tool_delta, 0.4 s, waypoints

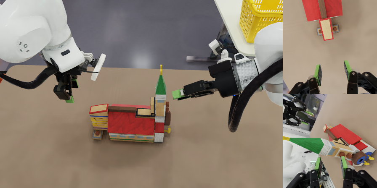R 111 544 428, -88 48 6, 44 75 49, 46. L -215 562 456, 0 100 0, -7 0 -100, 52. Camera 778, 0 78 62, 100 0 0

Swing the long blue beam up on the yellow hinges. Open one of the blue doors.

R501498495492497534501 L529500505500500500499
